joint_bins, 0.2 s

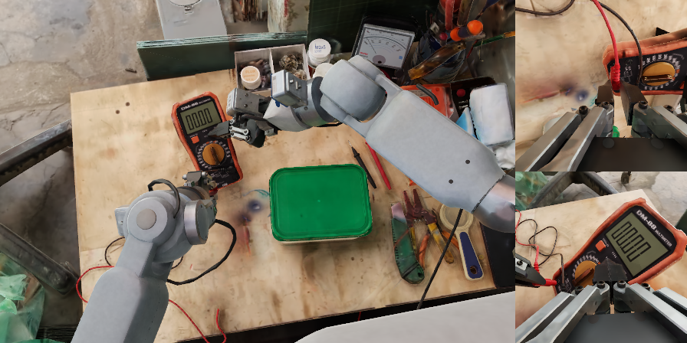R joints -29 66 -20 72 11 -19 -48, 516 67 98, 17 75 -64, 98 -21 0, 0. L joints 63 -68 -4 -108 -119 -25 -66, 422 80 74, 41 -25 -88, 90 -2 43, 10. Camera 98 63 1075, 32 -6 -94, -19 -98 0

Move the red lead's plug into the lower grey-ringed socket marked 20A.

128 128 128 128 128 128 128 0 128 128 128 130 128 129 130 0
